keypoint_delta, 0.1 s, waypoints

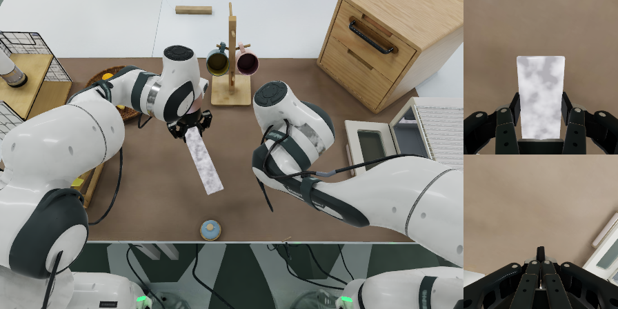R 185 787 407, 29 96 4, 82 -27 51, 0. L -123 833 527, -1 100 -3, 92 2 39, 52. Camera 949, 1 88 48, 100 -1 0

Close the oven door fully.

R533536488544484514544476507 L439526500467499485537502530
